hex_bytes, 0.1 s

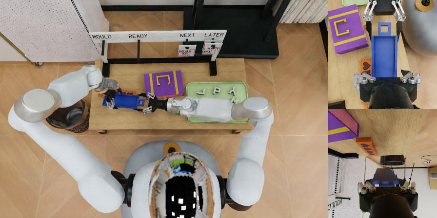R -161 1201 409, -95 26 17, -17 0 -98, 78. L -252 1216 422, 26 97 -5, -18 0 -98, 95. Camera 1584, -1 96 29, 100 1 0

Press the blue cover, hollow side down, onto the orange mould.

8008008008008008005BE80080C7678008008000ED
